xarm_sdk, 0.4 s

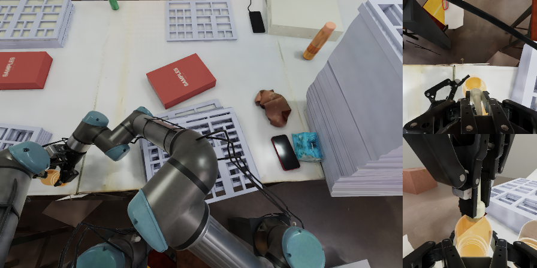R 281 559 58, -57 68 -47, 77 64 1, 60. L 282 560 131, 0 0 -100, 0 100 0, 26. Camera 133 19 804, 37 -6 -93, -7 -100 4
right.set_servo_cartesian([281.1, 558.8, 57.6, 179.3, -62.2, 130.7])
right.set_gripper_position(584)
left.set_servo_cartesian([282.1, 559.9, 130.8, -180.0, 0.0, 180.0])
left.set_gripper_position(255)

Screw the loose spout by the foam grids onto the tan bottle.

right.set_servo_cartesian([280.7, 557.6, 55.7, 179.9, -62.1, 130.1])
right.set_gripper_position(196)
left.set_servo_cartesian([281.2, 560.0, 122.3, -179.9, 0.1, 152.8])
left.set_gripper_position(0)
